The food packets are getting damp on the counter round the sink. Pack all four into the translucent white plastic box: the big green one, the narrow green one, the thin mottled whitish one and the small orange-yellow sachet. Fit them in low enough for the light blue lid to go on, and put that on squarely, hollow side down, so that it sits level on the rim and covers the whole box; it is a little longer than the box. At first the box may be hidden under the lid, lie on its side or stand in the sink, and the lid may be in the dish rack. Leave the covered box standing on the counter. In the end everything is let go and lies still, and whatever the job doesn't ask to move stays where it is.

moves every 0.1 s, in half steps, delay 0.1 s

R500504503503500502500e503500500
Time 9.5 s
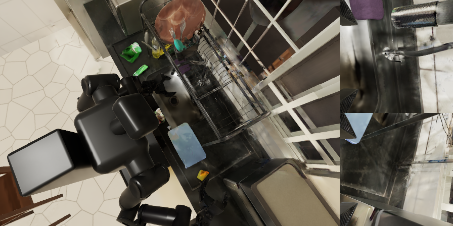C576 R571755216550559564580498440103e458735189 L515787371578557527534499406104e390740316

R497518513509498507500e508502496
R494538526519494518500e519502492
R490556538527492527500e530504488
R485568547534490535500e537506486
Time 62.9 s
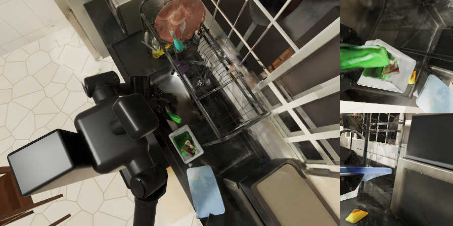C576 R563764173539522590510596472011e486707159 L513782308548568445440480423037e404745344

L568538383493524505490e611538466
L571534363499532504490e630532463
L569526353506538502490e641520464
L561518357513542500490e643508466
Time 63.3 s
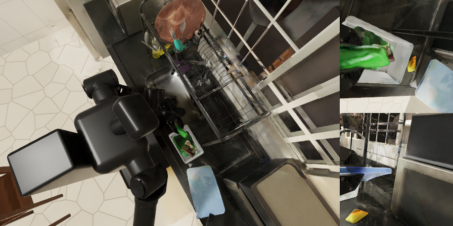C576 R563764173539522590510596472011e486707159 L525791282533570436426476437037e425750338

L549514378520542498490e633494468
L537512402524538496490e615486472
L528510433522528495490e589484479
L519506464515518497490e556488488
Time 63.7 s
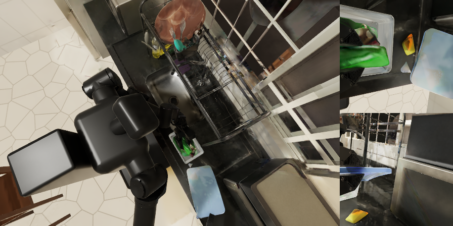C576 R563764173539522590510596472011e486707159 L532794262518578440412485455037e445749332

L509502489507508498490e524494496
L504500498
hold
hold
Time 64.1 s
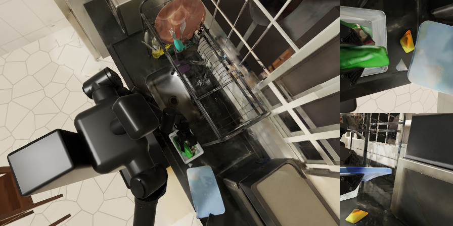C576 R563764173539522590510596472011e486707159 L533794260517580442410488457037e450748331

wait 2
L499514502
L499526502
L495550503
L495562503
L492564504e493500512
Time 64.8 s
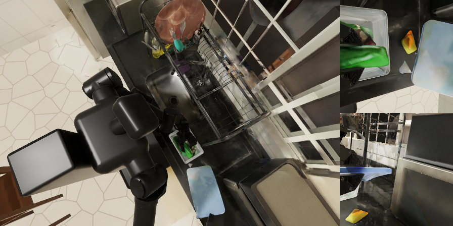C576 R563764173539522590510596472011e486707159 L534801260517580442410489458037e449749331

L490556503e499498517
L497546507
L499538504
L499522502500498503515
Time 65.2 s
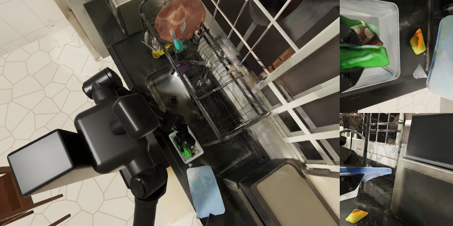C576 R563764173539522590510596472011e486707159 L533810261517580442410488458037e448749332

L497510500500498503515
L495508503500498503513
L496504502499498502506
L496504502
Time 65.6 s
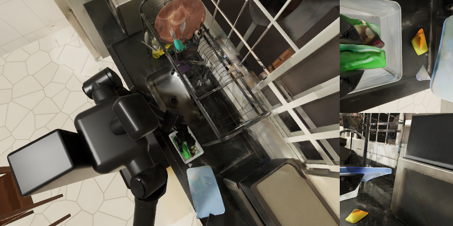C576 R563764173539522590510596472011e486707159 L533811261517580442411488457049e448749332

L497504500e504498508
Le507498508
L502500504
L503484502
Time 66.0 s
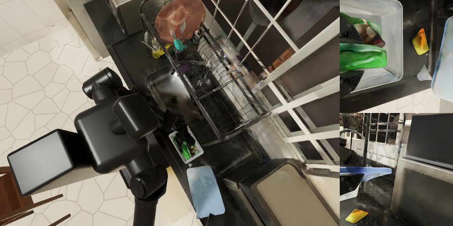C576 R563764173539522590510596472011e486707159 L532812261517580442411487456050e448749333

L503470502
L505442504
L502424507
L501404511e534484537
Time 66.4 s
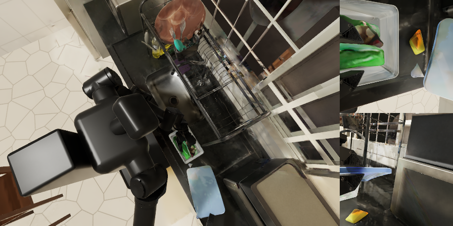C576 R563764173539522590510596472011e486707159 L532802262516580442411486456050e450748335

L495398516e538480543
L499434514
L502476504
hold
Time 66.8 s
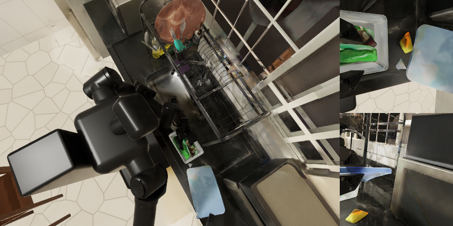C576 R563764173539522590510596472011e486707159 L532789264517579442411487456050e454746340

hold
hold
hold
hold
hold
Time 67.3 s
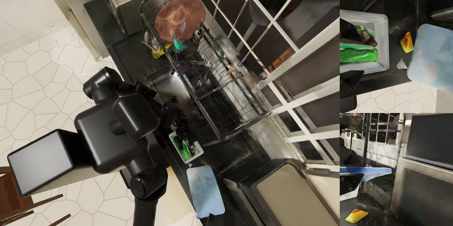C576 R563764173539522590510596472011e486707159 L532789264517580442411487456050e454746340

L498502499e501500498
L491502493493498505500e494502498
L480502487484496513500e482508493
L471504485478492518500e468512489
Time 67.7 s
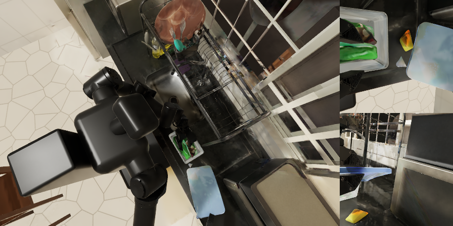C576 R563764173539522590510596472011e486707159 L530789262515577438412482456050e452747340

L464504481470488522500e453516485
L457502481463484527500e440518483
L453498485458480530500e431518481
L453494488452476531500e421516478
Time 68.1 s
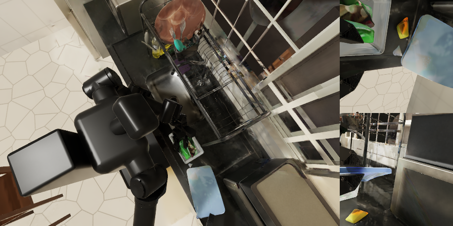C576 R563764173539522590510596472011e486707159 L522787258509562422422456456050e442749337

L453488498448472533500e412514476
L454486509447468534500e403510474
L459486526447464534500e399502473
L462486544447458532500e394496472
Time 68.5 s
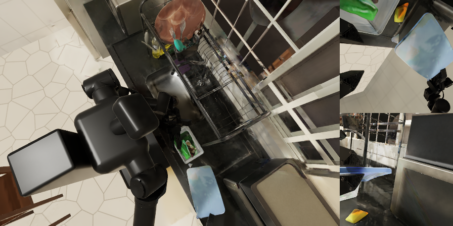C576 R563764173539522590510596472011e486707159 L514782259516531406443426466050e426751333

L464488564449454531500e389488473
L461494584452452531500e387480471
L460498601456450529500e390470471
L453506616460446527500e390462474
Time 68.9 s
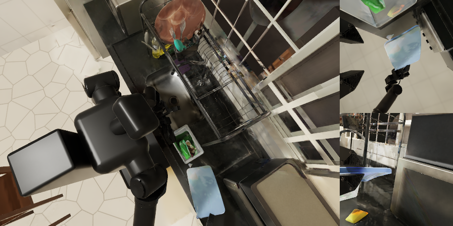C576 R563764173539522590510596472011e486707159 L508777274544503410467407482050e405747328

L445508630467446525500e392454475
L434514640473448524500e399448479
L429510643478450521500e408442480
L423510641482452519500e416440484
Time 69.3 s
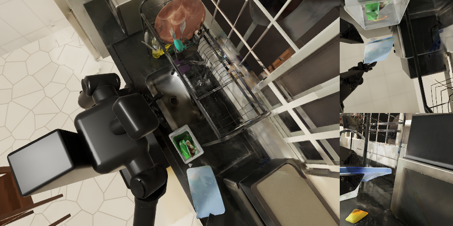C576 R563764173539522590510596472011e486707159 L499776302573493432485401494050e387739324

L420508636488454518500e424438486
L420506626491460518500e433438488
L424500611493466515500e443444491
L433498597498470512500e454450494
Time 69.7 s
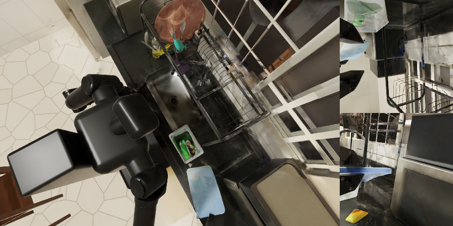C576 R563764173539522590510596472011e486707159 L485774327590495456495400500050e374728322

L440498578500476510500e464456494
L453498555499484507500e474468497
L471500533501490506500e486480499
L486502514e493490499
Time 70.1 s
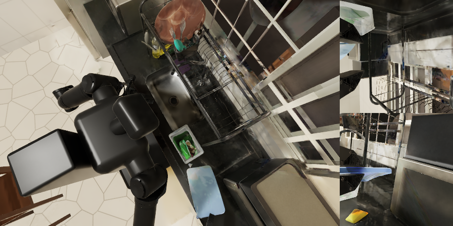C576 R563764173539522590510596472011e486707159 L477773339595499468499400500050e368722321

L495502503
hold
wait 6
R488512531507496503490e491512505
R453536613524486514490e475542521
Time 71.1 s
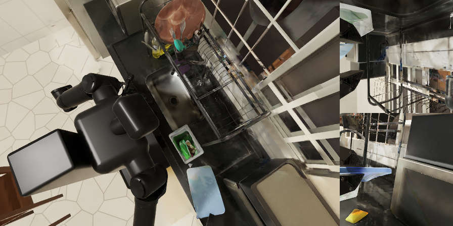C576 R562764175538521590509596474011e484710161 L476773340595500468500400500050e368721321

R413548712548472526490e461576543
R390532773562462529490e458594562
R395496766561460523490e468588566
R424478688546472513490e480560551
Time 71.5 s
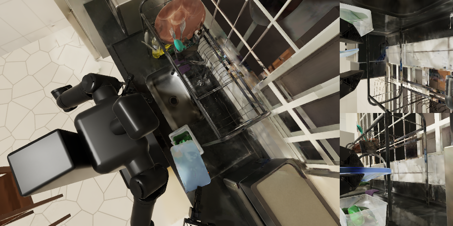C576 R543770221515491599492599510011e479721168 L476773340595500468500400500050e368721321

R468484585522488505490e493528525
R493496522
hold
hold
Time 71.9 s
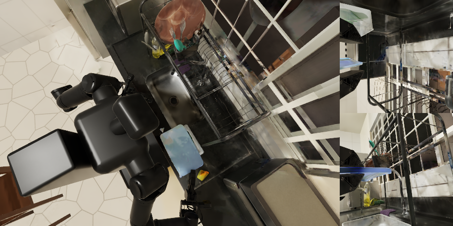C576 R539768231510483598489598518011e477727173 L476773340595500468500400500050e368721321

hold
R491508521498496499490e497508507
R469526577498490499490e489526527
R444538647498480496490e479546552
R427530697502476491490e476560575
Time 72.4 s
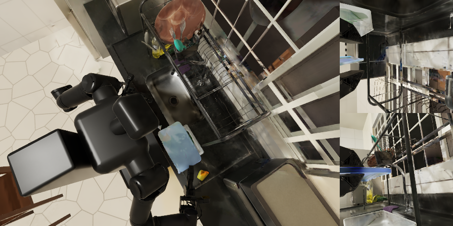C576 R533774245503486599489598515011e475731178 L476773340595500468500400500050e368721321

R430508710504476485490e477560584
R441488686505480484490e483550579
R463482624506486487490e493532553
R485486554505494494490e498514524
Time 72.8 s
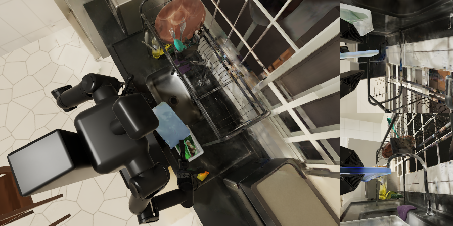C576 R521774280488484598497599515011e471739190 L476773340595500468500400500050e368721321

R496496515
hold
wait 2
L510500497499500502496
L519500495498500503500
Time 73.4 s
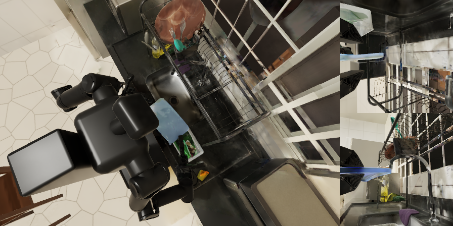C576 R521774282487484598497599516011e471741192 L476774340595501469501400500050e368721321

L532498489496500502487
L534498489496500502488e504508514
L532496489496500502491e501504518
L523498490
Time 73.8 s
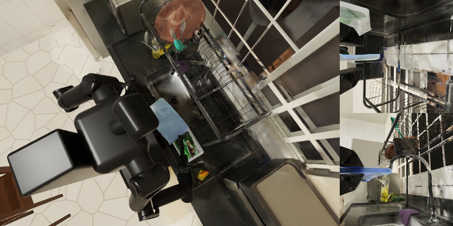C576 R521773282487484598497599516011e471741192 L482774338595503470503400502038e369722321

L517500491499502502491
L518498494498502499491
L518498494498502499493
L518500494e500500516
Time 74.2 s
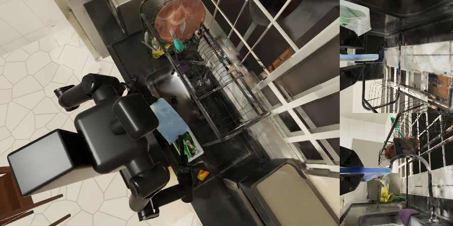C576 R521773282487484598497599516011e471741192 L485774337595503469504400503030e369723323

L516500492e498498516
L509502492
L504500495500500500471
L503498500500500500471
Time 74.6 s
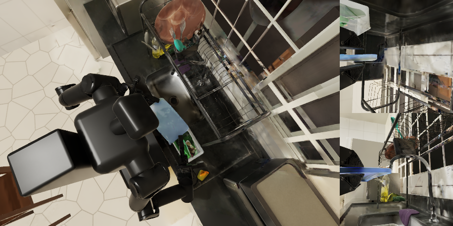C576 R521773282487484598497599516011e471741192 L487774337595503469504400503021e369723324

L501498498500500500480
L500502497500502500488
L500502497500502500489
L500502497500502500489
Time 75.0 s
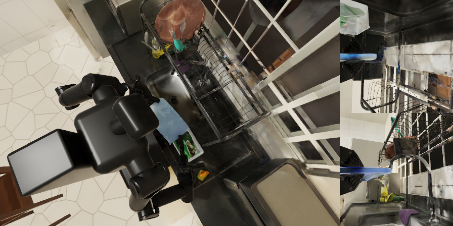C576 R521774282487484598498599516011e471741192 L488773337595502469503400503012e370723324

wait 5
R500500500500500500514
hold
R499500504500500500527
R501500506500500500520e509492482 L501498506
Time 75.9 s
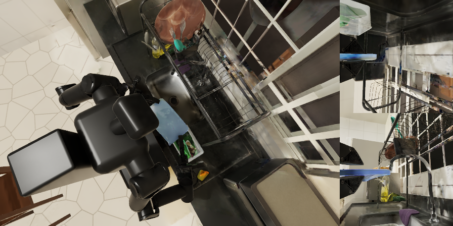C576 R521774282487484598497599516026e472741192 L487774336595503468504400504012e370723324

R499500507500500500539e513490477 L501498506
R496504502497498500531 L502500504
R496504502497500500540 L502500504
R500502503498500499534 L502498504
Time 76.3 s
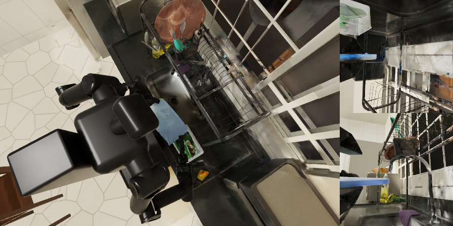C576 R521773284487483598497599516067e473740190 L488774336595503468504400503011e370723324

R502504501498500499524
R502504501498500499512e506496492
R500506500e505496491
R498508496
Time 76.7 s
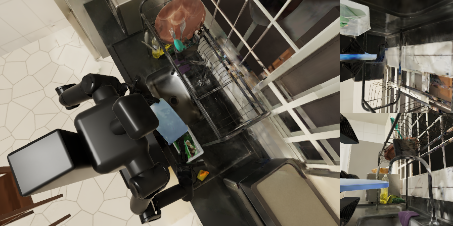C576 R521772284487483598498599517091e473740190 L488774336595503468504400503011e370724325

R498508496
R500506497
hold
hold
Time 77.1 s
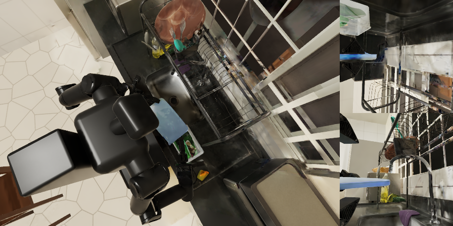C576 R521773284487484598498599516091e473739189 L488774336595502468504400503010e370724324

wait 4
R503502500498500499500e500500500
R511510496495502491500e501500498
R523520490492504478500e504498495
R534526483489504468500e506496492
R540528478487502459500e507496491
R550526473484500449500e509494489
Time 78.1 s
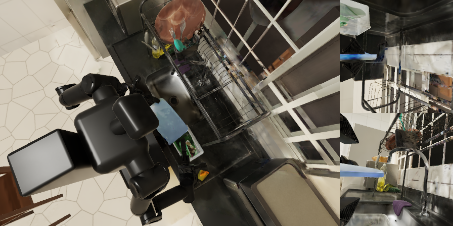C576 R527780281487496599519598507091e474739188 L488774336595502468504400503010e370724324

R553522468485498442500e510494487
R552518464484494436500e510492487
R546512462482486432500e510492485
R540506460481480428500e512492484
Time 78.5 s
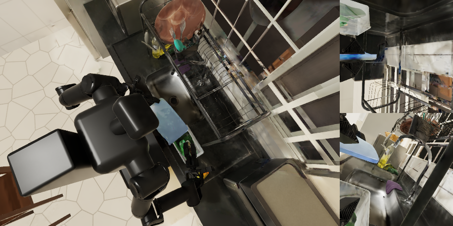C576 R537785274485515598560580497091e476737185 L488774336595502468504400503010e370724324

R534502461481474428500e512490484
R524502458479468430500e511490486
R517504457477462433500e511490486
R509506456476460437500e511490486
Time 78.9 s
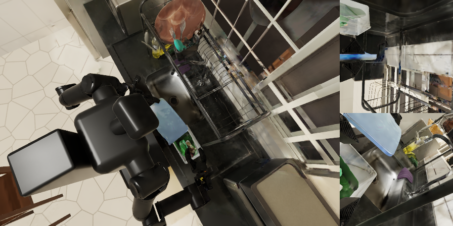C576 R542787265477540589592540506091e478735182 L488774336595502468504400503010e370724324

R505508455474458443500e510490487
R502512453473458450500e510492487
R501510454475462457500e509492489
R502512456477466464500e507492491
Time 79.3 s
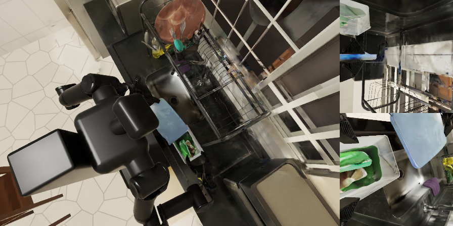C576 R542790255473565571595508529091e480734180 L488774336595502468504400503010e370724324

R501510460480472471500e506494492
R502508468483478479500e504496495
R501504483490486490500e504498498
R502500494495496496500e503500500
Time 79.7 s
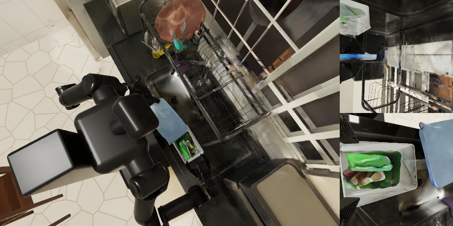C576 R542792249473576559590498544091e481733179 L488774336595502468504400503010e370724324

hold
hold
hold
hold
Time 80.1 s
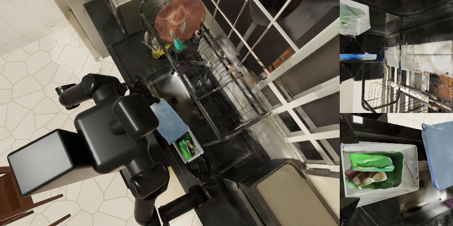C576 R543792249474577558590498544091e482732178 L488774336595502468504400503010e370724324

R504508495498496496500e505498497
R518530484487488487500e522492492
R536558467474478474500e544484484
R550572453466464463500e559476478
R554580436460454460500e570468474
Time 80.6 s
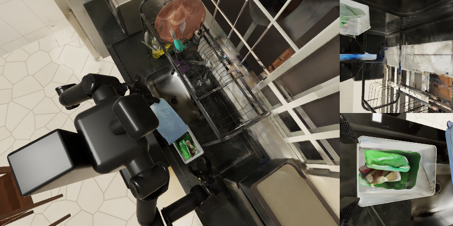C576 R549802242481589541581491558091e489729176 L488774336595502468504400503010e370724324

R556576420457448461500e574462475
R554566410458446466500e570458477
R545552408462448474500e562460483
R535536421470458483500e548466487
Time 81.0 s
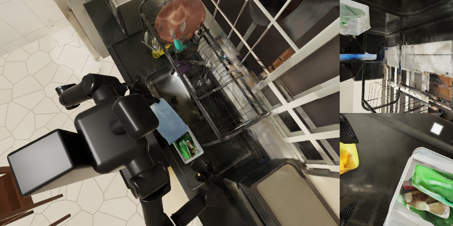C576 R561816224496600508552495585091e501723171 L488774336595502468504400503010e370724324

R521520448482474491500e529478492
R510508478493490497500e512490497
R501502496
hold
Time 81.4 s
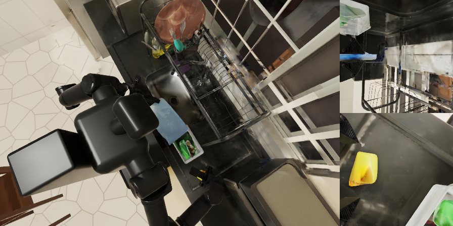C576 R563818218500600500542500591091e506719170 L488774336595502468504400503010e370724324

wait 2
R498504499
R498506499
R500506500
R499506502
R499508502
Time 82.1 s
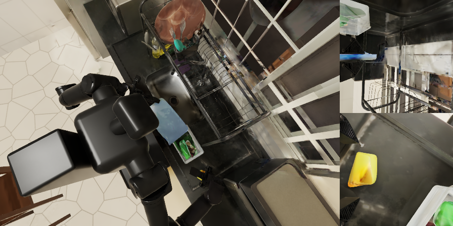C576 R563819218500600500542500591091e506720170 L488774336595502468504400503010e370724324

R499510502
R499510502
R498510503
R496510502
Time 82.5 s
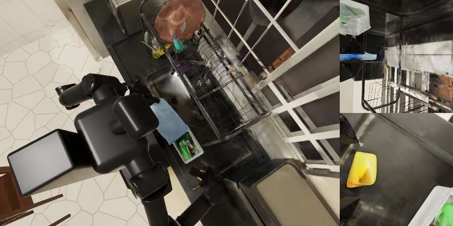C576 R563821217500600500542500591091e506720171 L488774336595502468504400503010e370724324

R496510502
R498510503
R498510503
R498508503
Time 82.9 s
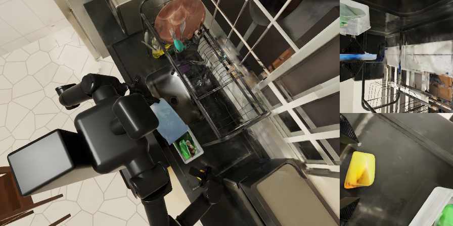C576 R563822218500600500542500591091e506721171 L488774336595502468504400503010e370724324

R497508500
R499510502
R499510502
R498510503
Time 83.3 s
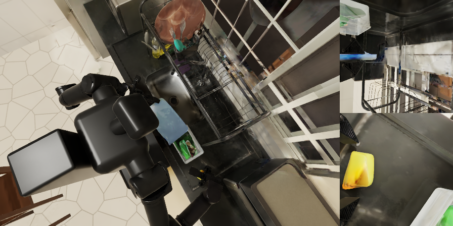C576 R563824217500600500542500591091e506721172 L488774336595502468504400503010e370724324

R496510502
R496510502
R496510502
R498510503
